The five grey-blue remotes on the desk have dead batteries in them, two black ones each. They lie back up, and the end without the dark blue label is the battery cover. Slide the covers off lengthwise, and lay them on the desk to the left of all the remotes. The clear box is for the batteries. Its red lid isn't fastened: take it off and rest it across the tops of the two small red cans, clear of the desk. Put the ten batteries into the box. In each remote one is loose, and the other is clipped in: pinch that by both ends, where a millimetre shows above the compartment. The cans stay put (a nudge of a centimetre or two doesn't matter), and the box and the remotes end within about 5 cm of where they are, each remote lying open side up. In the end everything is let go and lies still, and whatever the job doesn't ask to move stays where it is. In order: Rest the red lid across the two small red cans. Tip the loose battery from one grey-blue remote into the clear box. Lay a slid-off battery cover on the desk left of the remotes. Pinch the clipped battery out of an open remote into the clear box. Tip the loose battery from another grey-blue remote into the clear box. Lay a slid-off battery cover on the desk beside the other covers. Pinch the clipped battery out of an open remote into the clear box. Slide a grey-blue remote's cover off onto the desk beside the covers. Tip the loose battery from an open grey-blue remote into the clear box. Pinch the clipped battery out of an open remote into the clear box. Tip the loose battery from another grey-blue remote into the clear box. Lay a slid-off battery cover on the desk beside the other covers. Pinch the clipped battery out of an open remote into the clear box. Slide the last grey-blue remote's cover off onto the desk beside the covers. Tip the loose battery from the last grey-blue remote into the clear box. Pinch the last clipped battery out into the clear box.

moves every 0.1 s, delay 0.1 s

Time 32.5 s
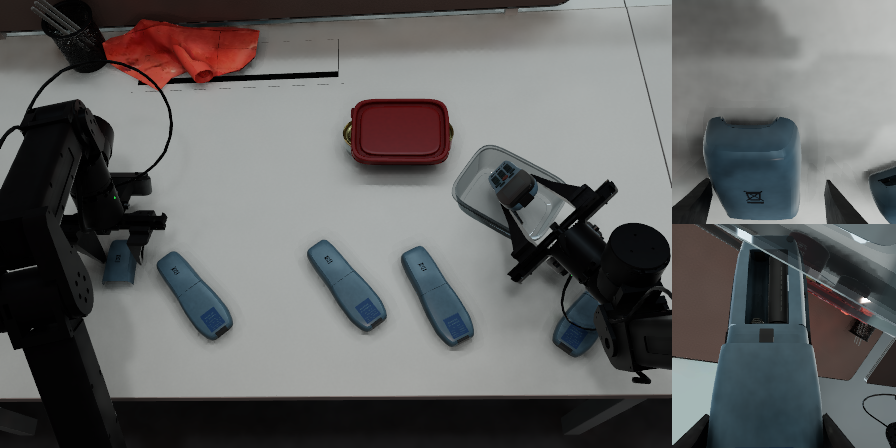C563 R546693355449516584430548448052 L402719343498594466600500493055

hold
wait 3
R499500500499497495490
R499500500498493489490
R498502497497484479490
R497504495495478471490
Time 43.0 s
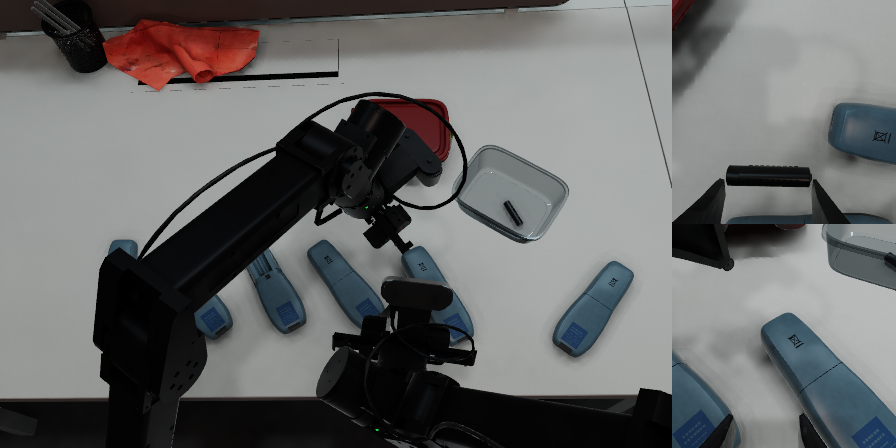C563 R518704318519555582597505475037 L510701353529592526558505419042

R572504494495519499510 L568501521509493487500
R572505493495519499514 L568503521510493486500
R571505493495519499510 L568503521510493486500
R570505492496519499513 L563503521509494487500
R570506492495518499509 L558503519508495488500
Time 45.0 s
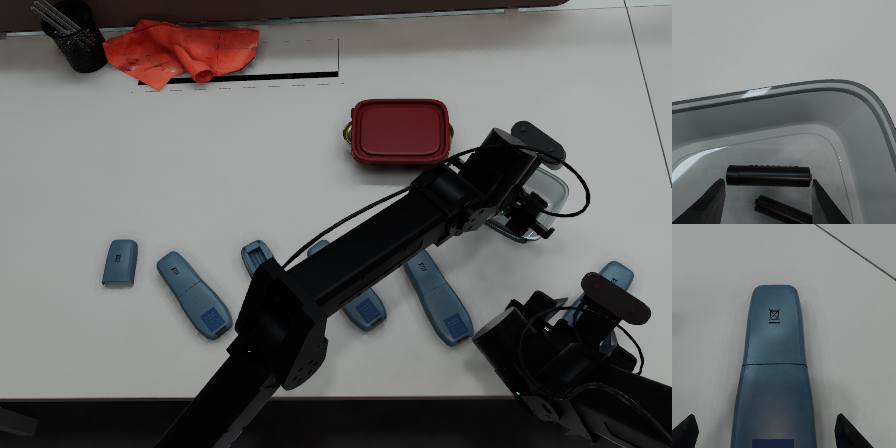C563 R567711314553560560575501434066 L551714364549575545567501426042

hold
hold
hold
hold
L500499501500500500514
L500499501500500500510
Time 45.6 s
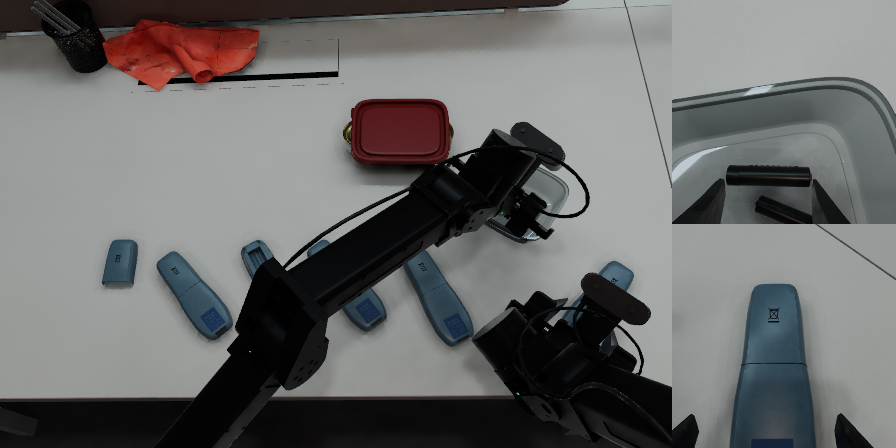C563 R567711314553560560575501434066 L551714364549575545567501426047

L499500500500500500505
L499502499
hold
L500497500
L500497500
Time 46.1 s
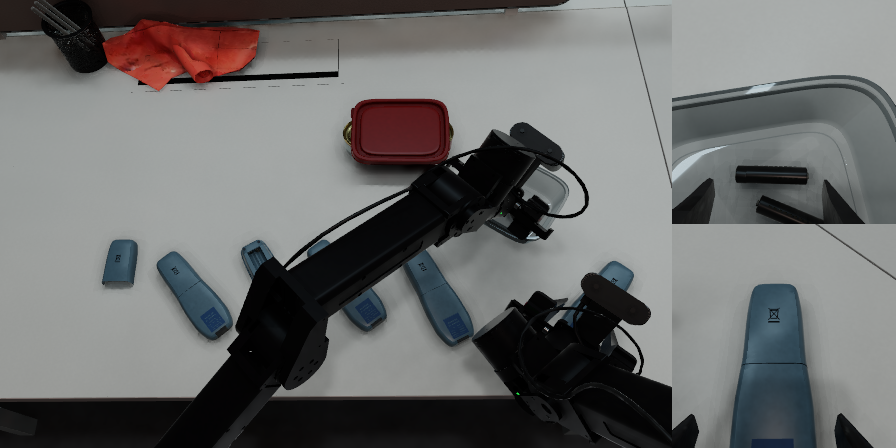C563 R567711314553560560575501434066 L551715364548575545567501426052

L500498500
L500498500
L500498500
L500498500
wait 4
R500506500 L501491500
R501513500 L501482500
R501517500 L496473495495497499500
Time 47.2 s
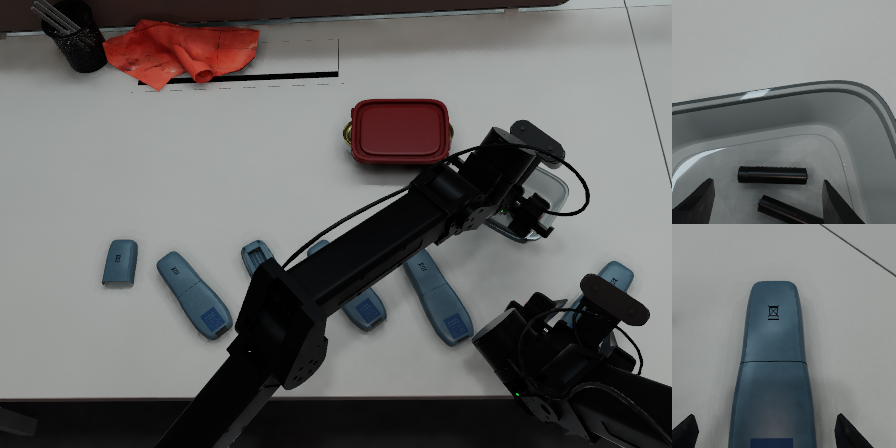C563 R567713314553560560575500434066 L552710365549574546567501426052

R500517501 L491472489490495499500
R499514502 L477481475476485497500
R499511502 L466487464464476495500
R499507502 L458493459457469496500
R500505501 L455497458456466498500
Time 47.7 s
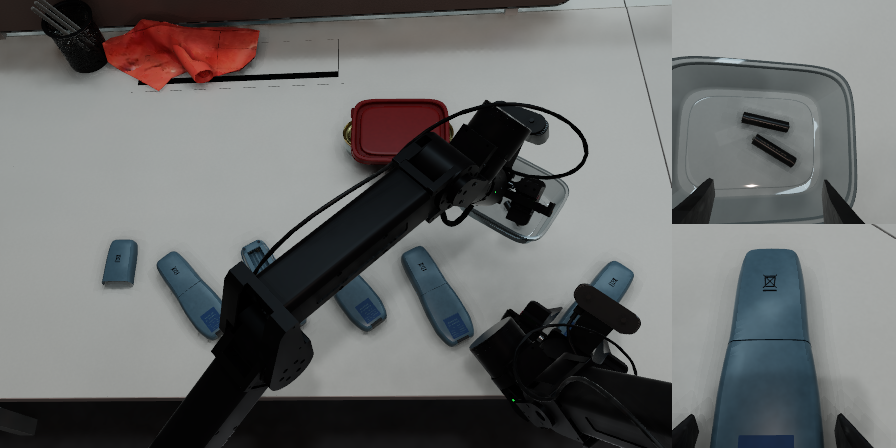C563 R567720314553560560575501434066 L541698355544585529583474451052

L455497456457464502500
L457495456458463505500
R500499500500500500460 L456494454459461509500
R500500500500500499460 L455493454460461512500
R500500500500500499460 L459493459465464514505
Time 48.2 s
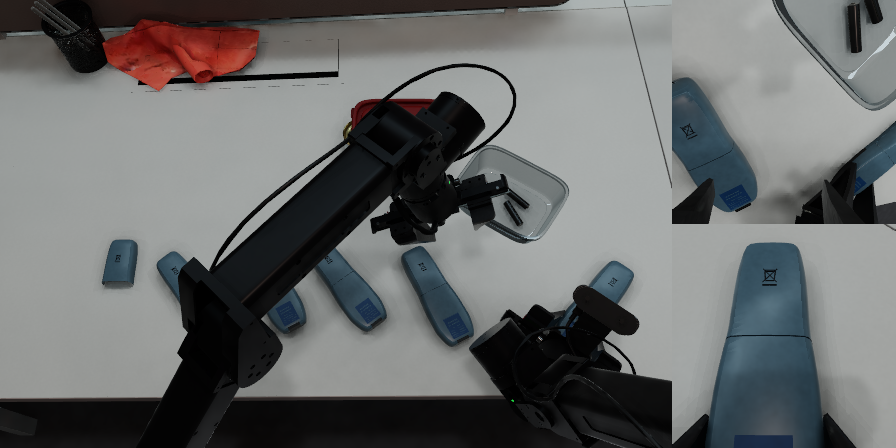C563 R567720314553560561575501434053 L521693336531595494593472524052

R501499500500500500460 L463495463469468515505
R501490500500500500460 L473497471477476513500
R500481499 L481497478484483510500
R491476499498493500490 L489499487491491506500
R483477498496486500490 L494501492495496503500
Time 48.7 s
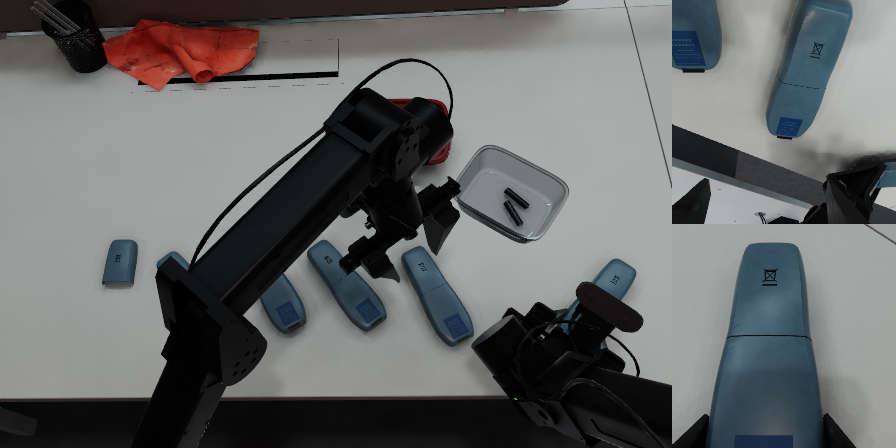C563 R567715314551561561576501436053 L511691325522594475581497559057

R466482497493471501490 L496502495496499502500
R453485497492460502490 L498502496497499502500
R445486497494454502490 L498502496497499502500
R443486497498452501490 L497504495497499502500
R442485496502451501490 L498503496497500502500
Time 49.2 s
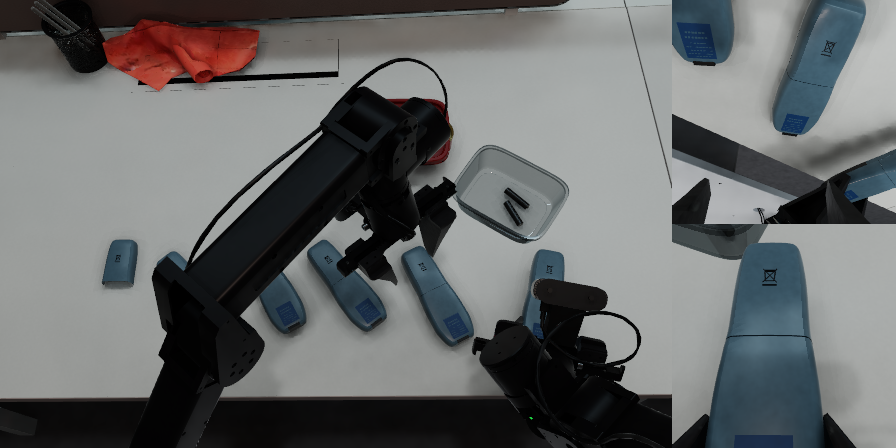C563 R547709311508570571599500489053 L510691325521594473580499560057

R441484496506450502490 L500501498
R445483497509455503490 L500500499
R449483498511460504490
R461484500511471504490
R471486500509479504490
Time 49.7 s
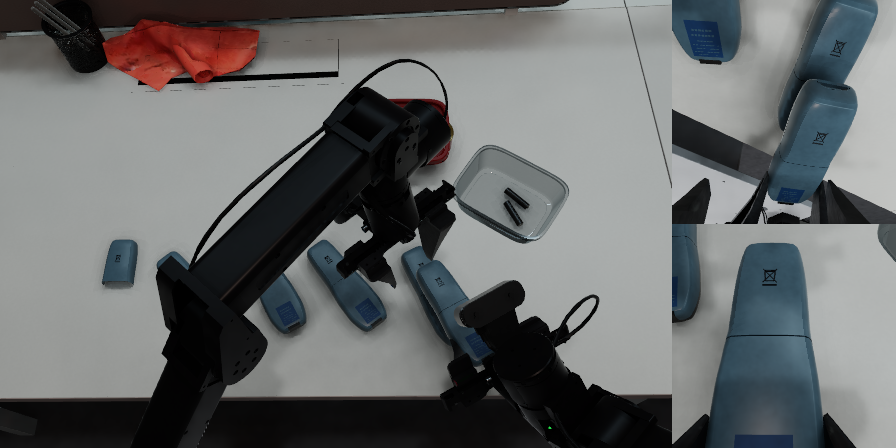C563 R525705308459564565585500553053 L510691324520594472580501560057

R484489502506489503490
R491491502504495503490
R495493502503499503490
R496493503502499503490
R495492503502499503490
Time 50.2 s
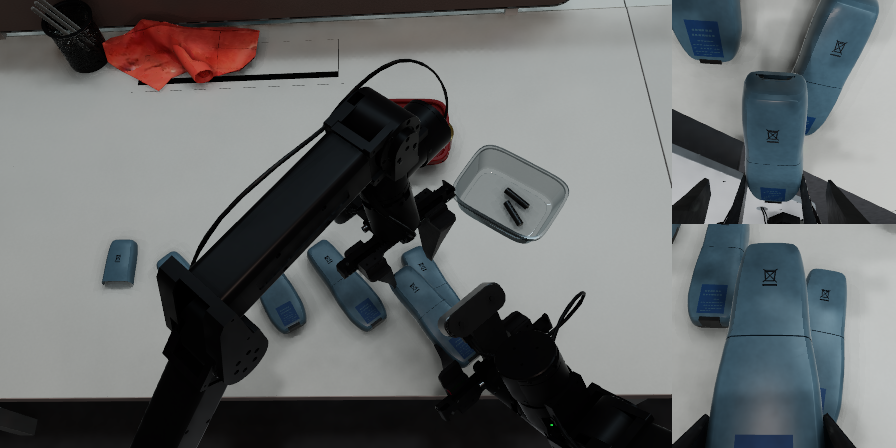C563 R522705308453562563580499560053 L510691324520594472580501560057

R495492503502499503490
R495492503502499503490
R497494502
R498497501
hold
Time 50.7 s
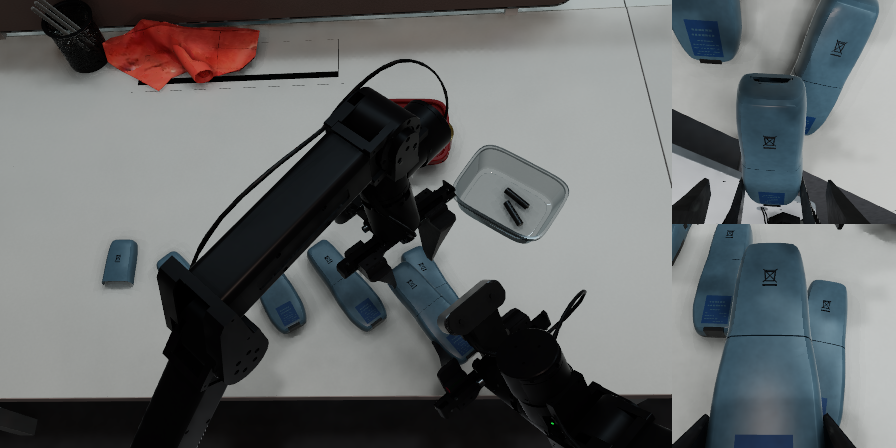C563 R521703309451560564579500561053 L510691324520594472580501560057

hold
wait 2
L500508499501500499500
L500516498502500498500
L502517501503500497500
L504513504503500496500
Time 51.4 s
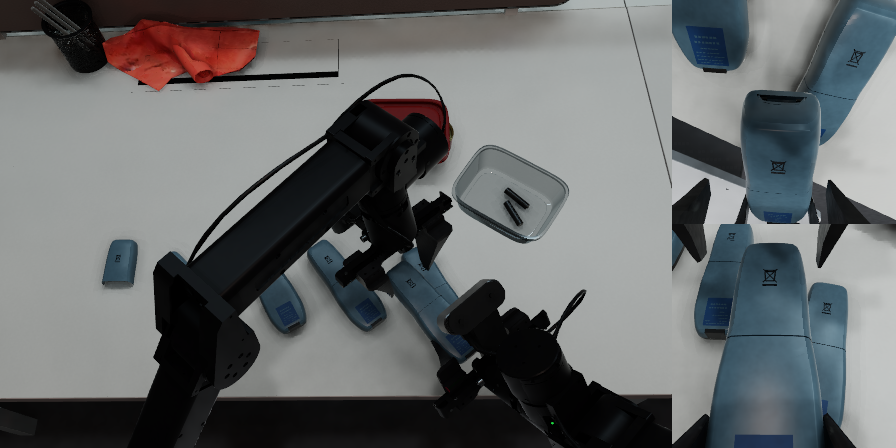C563 R521703309451560564579500561053 L509697323520594471580501560057

L503509503502500497500
L501504503
L500499503
L500497503
L500497502
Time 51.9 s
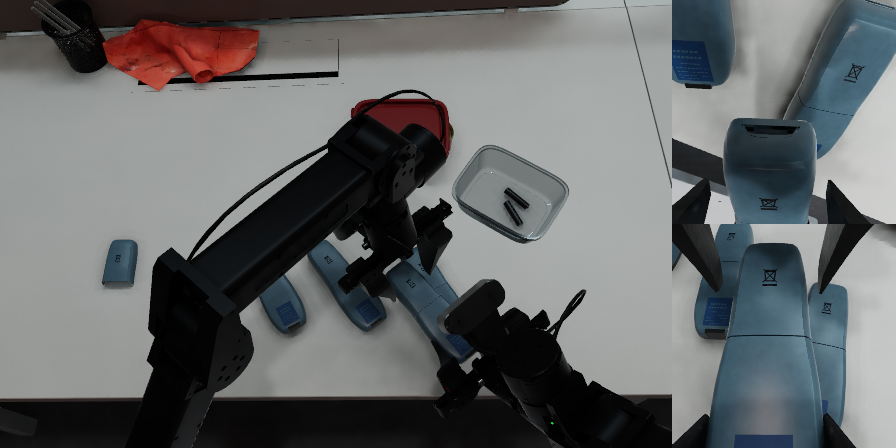C563 R521703309451560564579500561053 L510700323521594472580500560057

L500497502
L500497502
L500498501
L500499501501500500460
L500499501501500500460
L500500500500500500460
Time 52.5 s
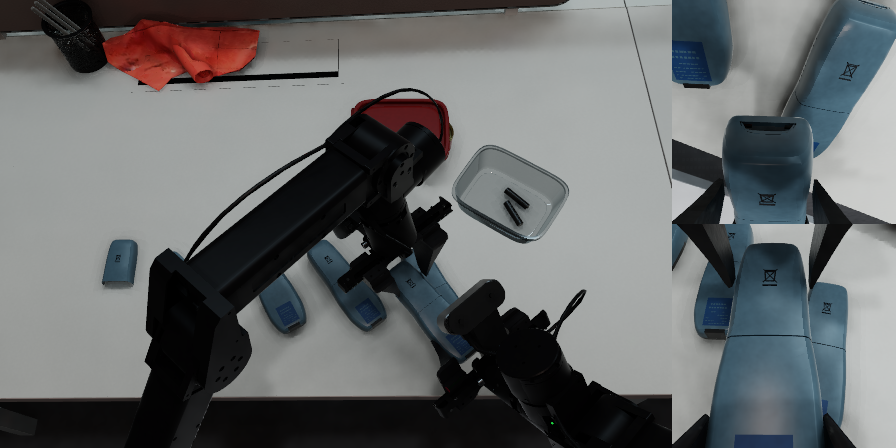C563 R521703309451560564579500561053 L510700323522594473580499560041

L500500500500500500460
L500500500500500500460
L500500500500500500460
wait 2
L497500504
L495500507
L493500509
R501502499 L492502510
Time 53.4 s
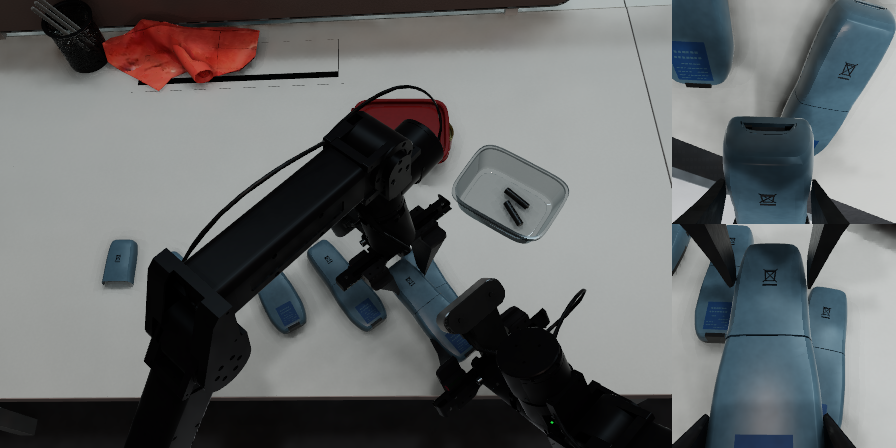C563 R521702309451559564579500561053 L510699324523593472580498560041

R501503498 L491503512
R501503498 L490504515
R502504498 L490504514503500502490
R502504498 L490505512504500503490
R502503498 L492505510504500503490
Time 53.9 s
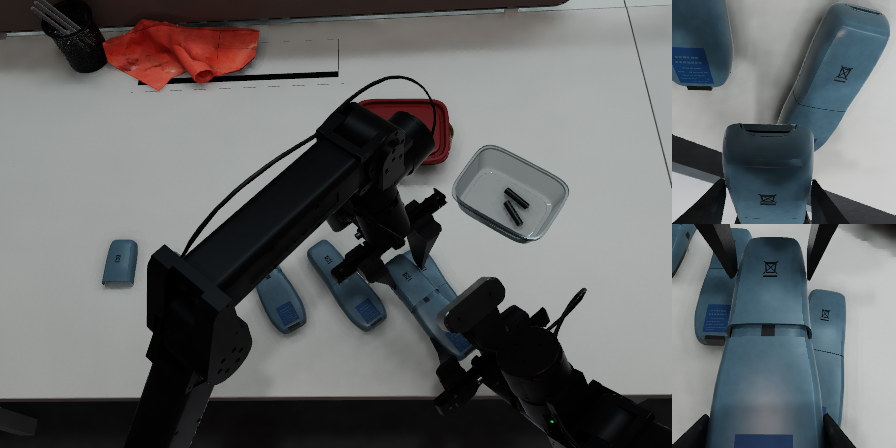C563 R521704308452561563579500561053 L507699328523593473580498560041

R499497502 L499502501
R499496502
R499496502
R499497502
R499497502
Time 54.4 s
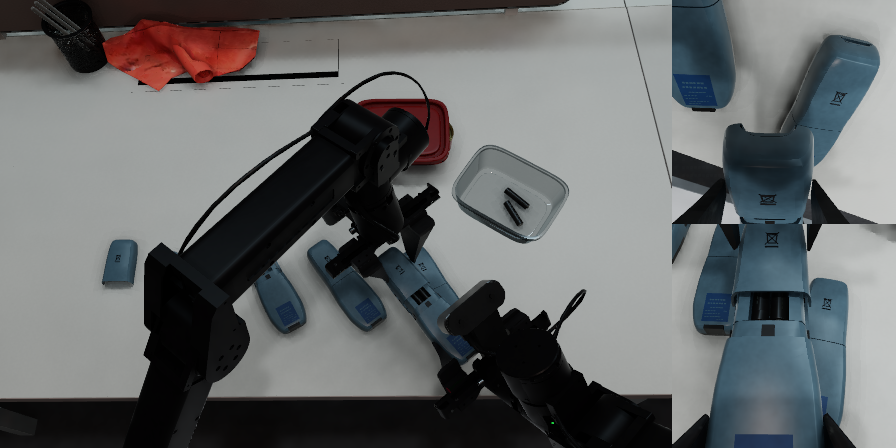C563 R521703309451560563579500561053 L507699328522594474580498560041

R500498501
hold
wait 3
L500494500
L499488500
L492484499
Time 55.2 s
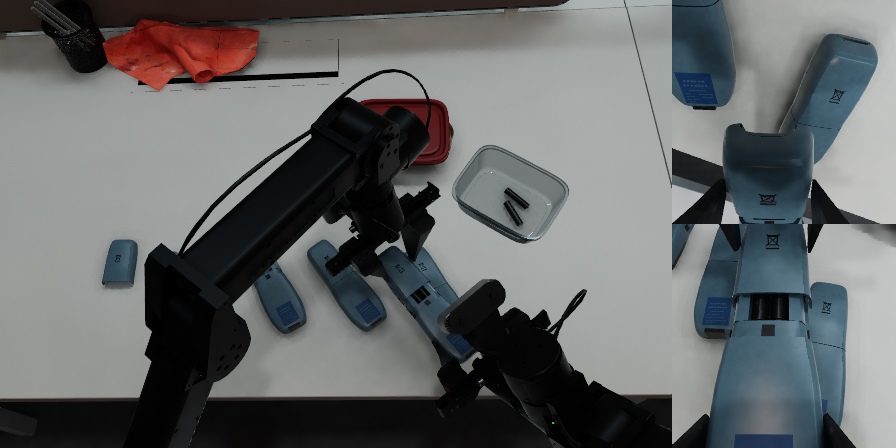C563 R521703309451560564579500561053 L507697329523594474580497560041

L484483498499502501490
L463492498500507501490
L444502497501510501490
L435510499502512501490
L436512501504514500490
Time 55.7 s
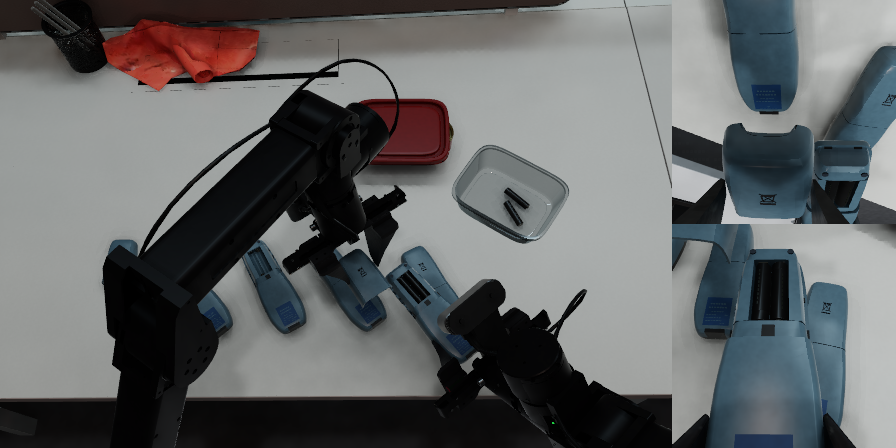C563 R521703309451560564579500561053 L487696326517594470586501551041

R505497507501501495490 L437512500503515499490
R511493513502502490490 L437511499503515499490
R524488525502503480490 L436512499502514500490
R535486532501503472490 L436512499502515500490
R543485539500503465490 L435512498502515500490
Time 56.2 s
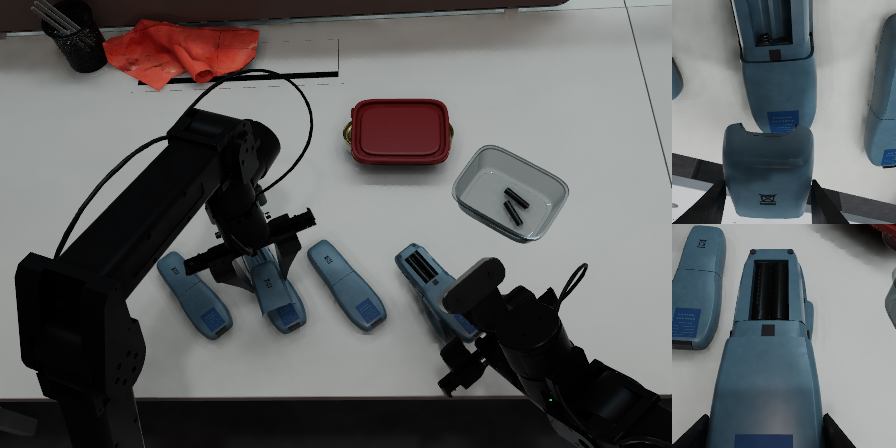C563 R528696318465565567580483558053 L456702325511594468594500533041

R547488541498502461490 L435512497502515500490
R548492542496501459490 L435512498501515500490
R548494542494501459490 L434512498501515500490
R544499538493499461490 L434512497500516500490
R541502535493498462490 L434512496500516500490
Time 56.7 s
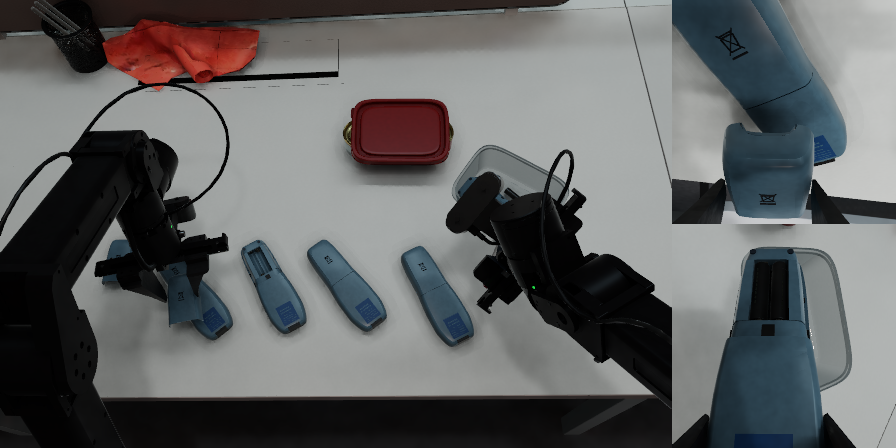C563 R547690341509575566559443557053 L424708323505594467599500513041

R528508522497491464490 L439512496500515500490
R518512512501486466490 L443513496499514501490
R508513507503482466490 L461515498499510500490
R502513506505480466490 L476518499499507500490
R502507505507478466490 L490517501500504500490
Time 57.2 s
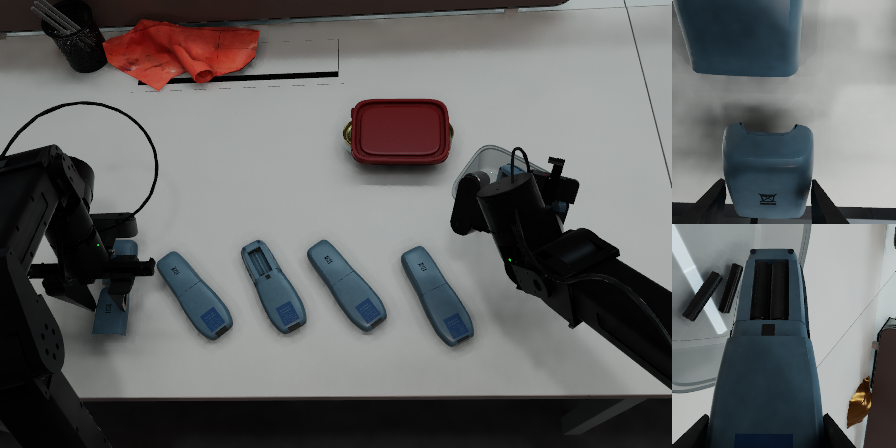C563 R555695348531562572509423563053 L401714322499594466600500496041

R502501506509477467490 L497515500
R502494507511476468490 L499511500
R500489506513475469490 L499509500
R498488504514476469490 L499505500
R496489503514478470490 L499503499
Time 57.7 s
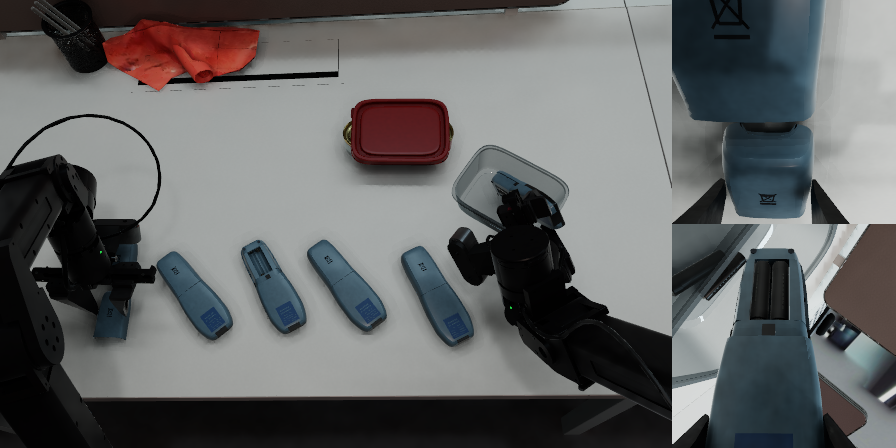C563 R555696350522536591448425542053 L401718322498594467600500494041

R496492503511485477490 L499502499500500500515
R496494501509490483490 L499502499500500500515
R498496500505495491490 L499502499500499500513
R499499500502498496490 L499501499
hold
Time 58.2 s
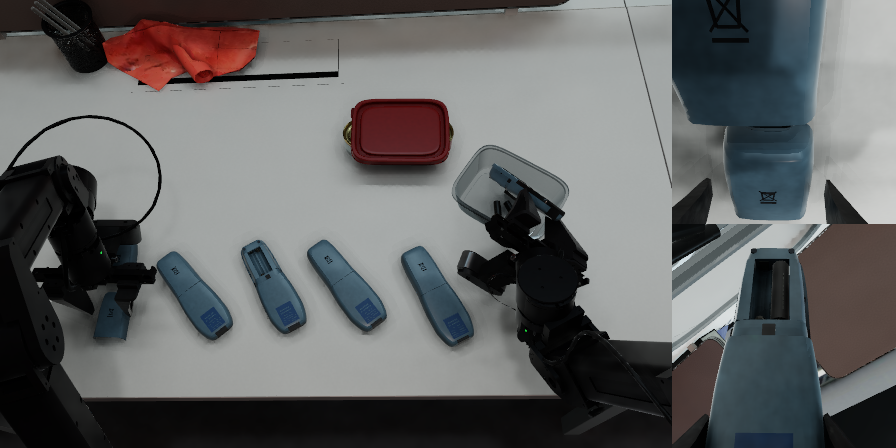C563 R554693351514520597427436524053 L401719322498594467600500494055

R500502499
R501502499
R501502499
R500502499
R500502499
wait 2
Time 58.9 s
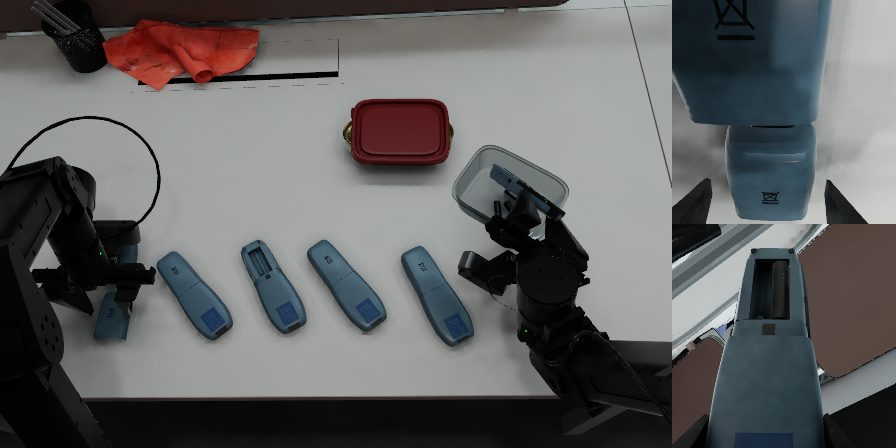C563 R554694351514520597427436524053 L401719322498594467600500494055

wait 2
R500501500497503505490
R501501500495505511490
R503501499490513522490
R504502497487520530490
R504504494485527535490
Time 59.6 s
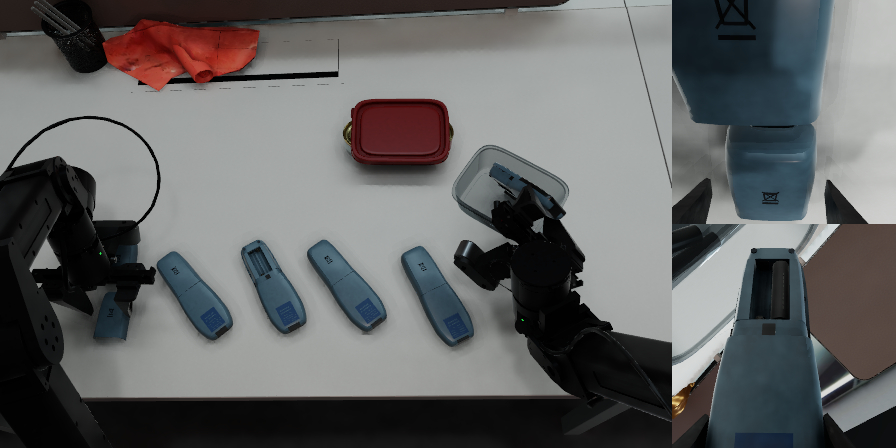C563 R554693352520534592447424539053 L401719322498594467600500494055

R506508492484532537490
R507503490485534539490
R507498488486535541490
R506495483490535542490
R508493478494537541490
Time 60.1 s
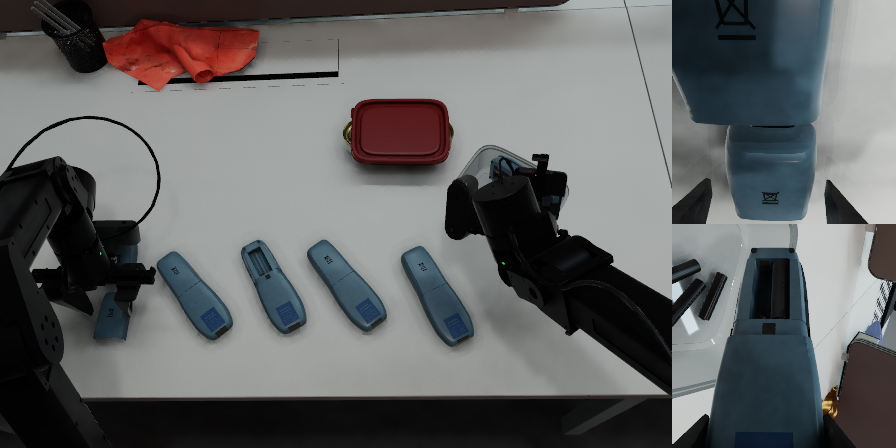C563 R554691349528566569524425562053 L401719322498594467600500494055

R512500467505541538490
R514504459514546534490
R518514456520549531490
R518519457524550530490
R519523459527549530490 L500491500
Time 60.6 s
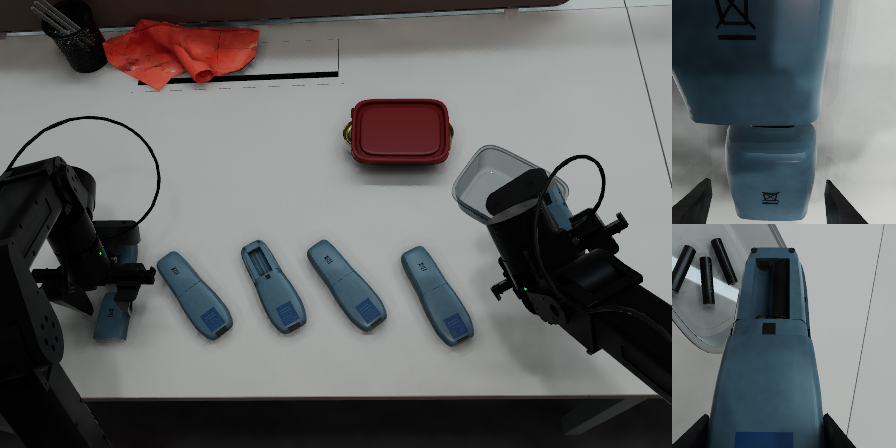C563 R560697331535571561586450508053 L401719322498594467600500494055

R519524461530549530490 L500482500
R517528465530545528490 L503467499
R517530467529541526490 L505457499501501499500
R513527479522529518490 L532470496506504494496
R509523489515519510490 L557488494510506489500
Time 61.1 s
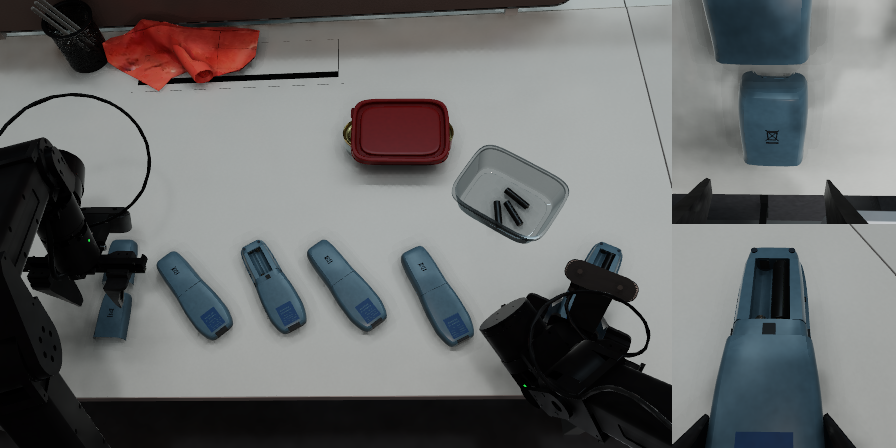C563 R566713314546564561581498441053 L404706321499595469600499493054

R505516497509510503490 L572499496513507486492
R505512499505505499490 L572501500516506486494
R505506500504502497490 L571501501518505487492
R505503500503501497490 L571501502518505488495
R505500499501501497490 L572500502518505488493
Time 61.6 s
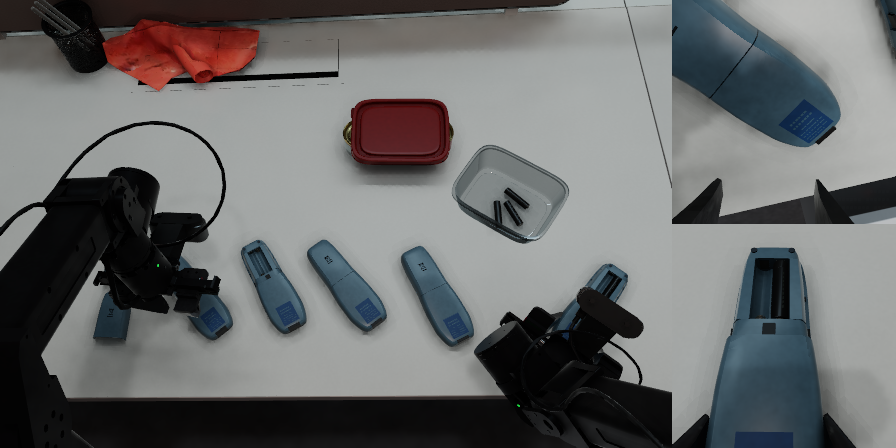C563 R566719314547561563576507436053 L438707318517598490596481478042

R505499498500501497490 L572500502518505488495
R505499498499501496514 L572499502519505488492
R505499498499501496512 L572498503519504488495
R506490497499501496510 L573497504519504489493
R506482497499501497500 L573497504520503489495
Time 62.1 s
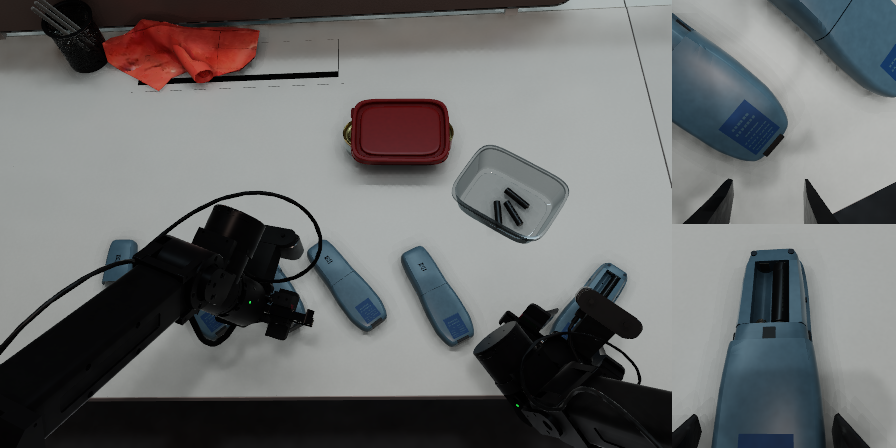C563 R566719314548561563576507436064 L472709315533594512589474462032

R507477500500506505500 L572497504521503490492
R509477502500510512500 L572497504521503490494
R512485504498519524500 L573496504521502490492
R513491506496526533500 L573495504522502490495
R513496506495531536494 L573493504522502491493
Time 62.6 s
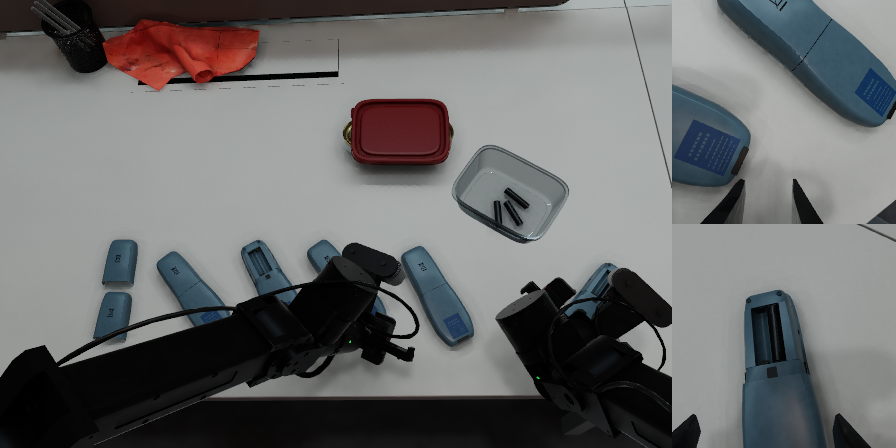C563 R569709318542573554555527421064 L506712313546582534581477447020

R512498506494533536494 L575490505523502490495
R511502505491536534493 L575490504523501490493
R510504504489538532500 L573490503523501491495
R509506503487540529495 L573489502523501492495
R509507503486541527500 L573489501523501492500
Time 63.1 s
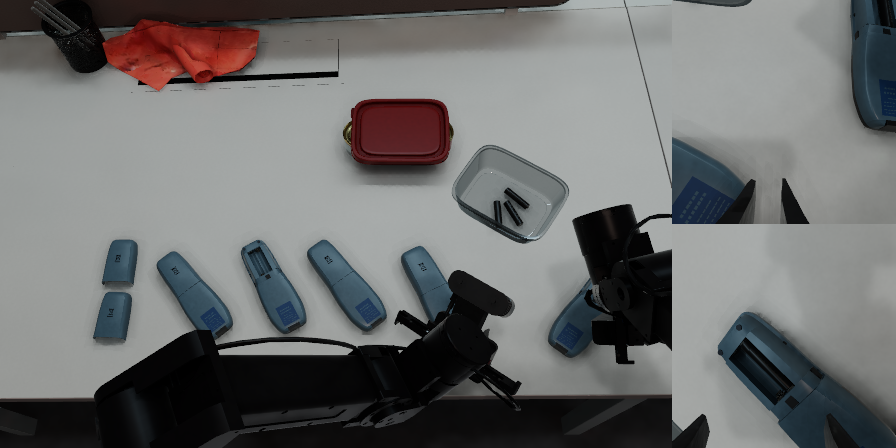C563 R576708324521594525484529406054 L540713312555563555576489437009

R508508502485538523500 L565489501521501493500
R506508500485535519500 L557489501519500494500
R503506497488525513500 L541488502515499495494
R501504496490518508500 L528489501511499496494
R499501495493509504500 L515489503507499497500
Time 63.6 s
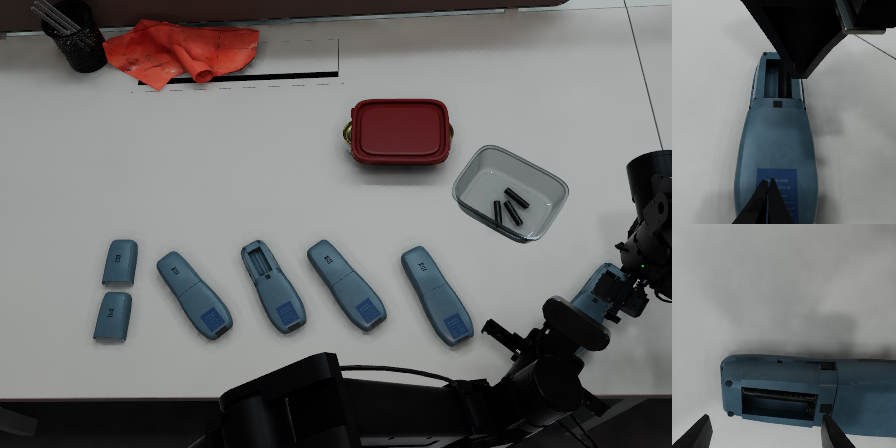C563 R581711327503600503436504423052 L564713311559545567575500433000

R498500494496504502500 L507490503504499497500
R498500494497501501500 L504490502503499497500
R498500495 L503491501502500497500
R498500494 L503491501502500498500
R499500494 L503491501502500498500
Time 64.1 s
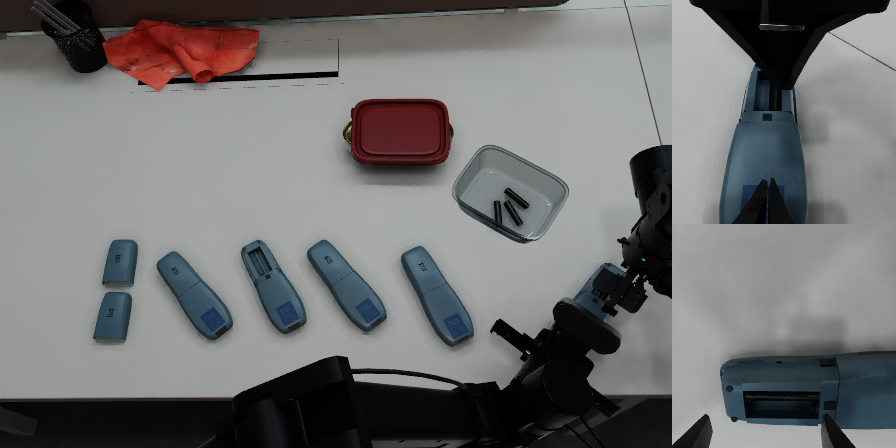C563 R580711327502600501434502425052 L565713312559543568575502434000

R499500496 L503492501
R499500498 L502494500
L501496500
L501497500
L500498500
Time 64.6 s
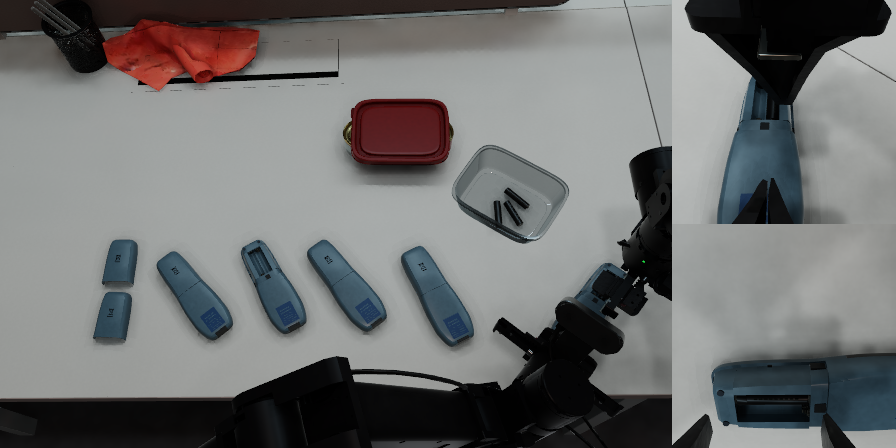C563 R580711326501600500434501425052 L566711312560541569575501434000

hold
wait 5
R497505501 L499506503
R493509503500500501500 L497511506500499500500
R494512503 L497515506
R496511502 L498519504
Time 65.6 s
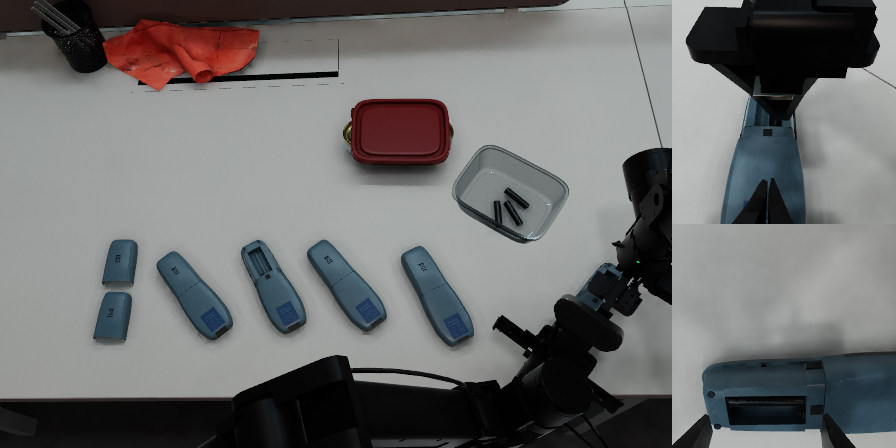C563 R578713327500600499434499425052 L565712313560540569576501435000

R498510501 L499518501
R499510501 L499516501
R500511501 L500511501
R500510501 L500508500
R500506501500499500485 L500506500
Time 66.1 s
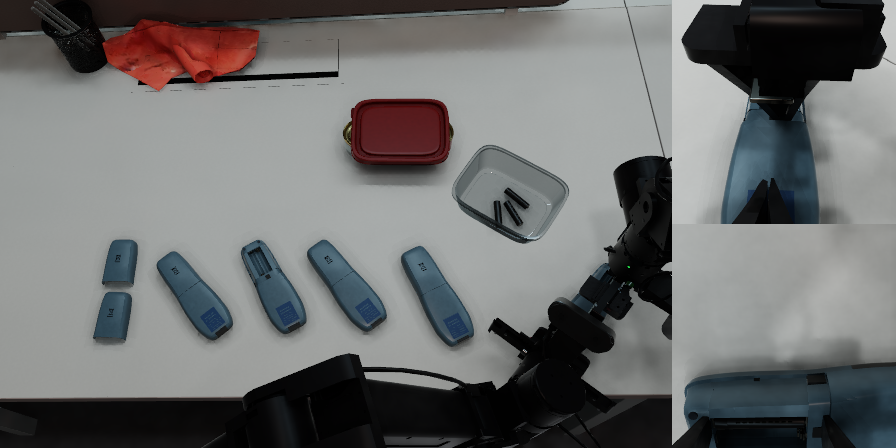C563 R578717327500600499434499425049 L565716314559540570576501435000

R501506501501499500485 L500506500
R501506500500500500492 L500506500
R500505499 L500506500
R500505499 L500506500
R500505499 L499506500
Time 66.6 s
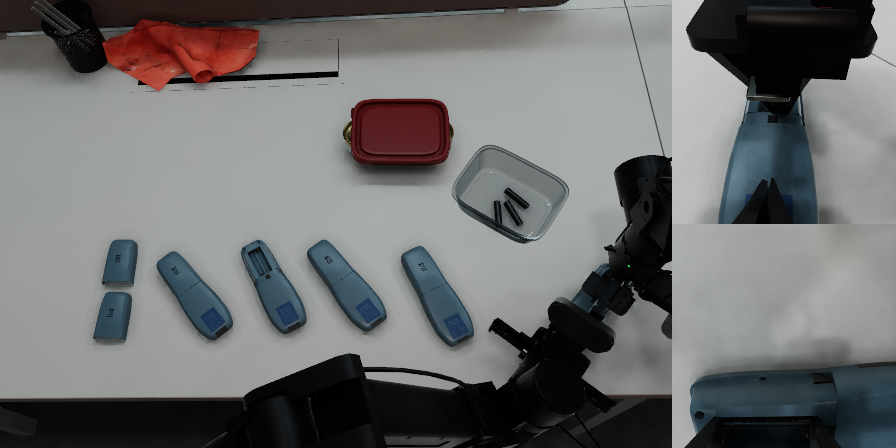C563 R578717327500600500434500425042 L565716314560540570576500435000

R500505499500499500506 L499505499
R500505499 L498505499
R500500499 L498505499
R500496499 L498505499
R500492499 L498505499
R500488500 L498504500
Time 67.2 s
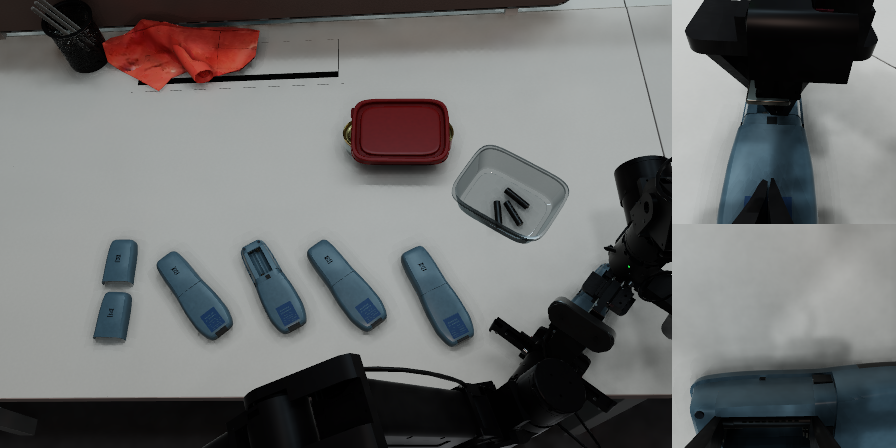C563 R578717327500600500434500425042 L566716314560540570576500435000

R500482499 L498504499
R500478499 L498505499
R500476499 L498492499
R500479498 L498475499
R500487498 L499478500
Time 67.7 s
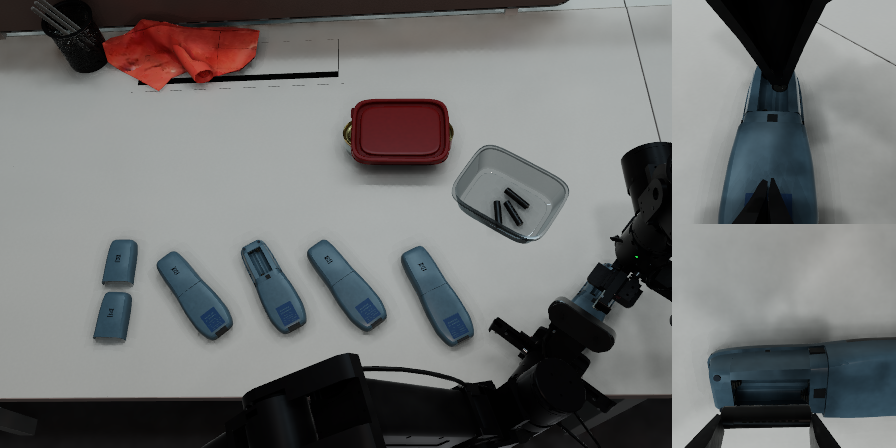C563 R578709327500600499434499425042 L564716313558544568575503434000

R500492499 L503479501501499496500
R500496499 L506480502502499494500
R500496500 L507479502502499493500
R500496500 L507479502502499493500
R500496500 L507478502502499493500
R500497500 L506480502502499493500
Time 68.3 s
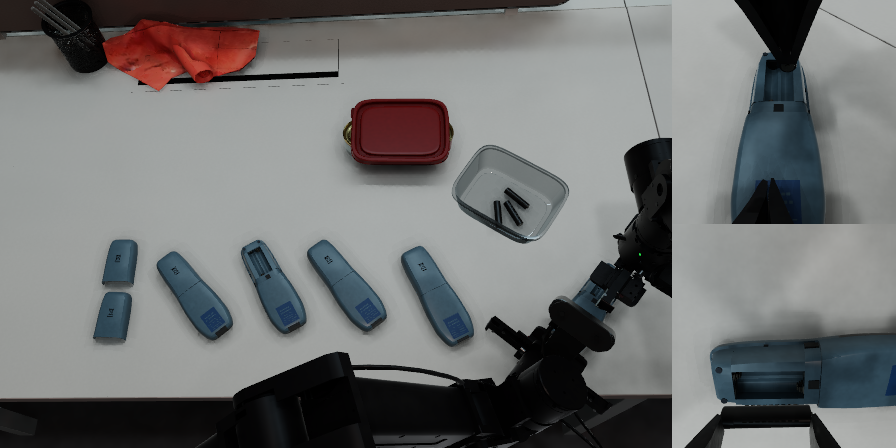C563 R578708327500600499434499425042 L564714313558545568575504434000

L504486502502499495500
L501494501
L500498501
hold
hold
